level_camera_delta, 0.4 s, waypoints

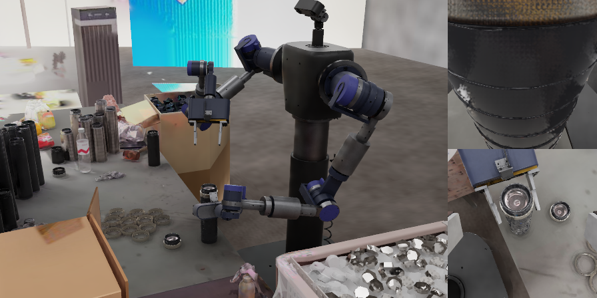R -62 605 1740, -4 78 -62, -100 1 7, 84. L -55 829 1647, -25 36 90, 96 0 27, 88. Camera 974, 0 34 94, 100 0 0

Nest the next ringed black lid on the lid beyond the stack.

R502624412501493500501 L500501496500500500499
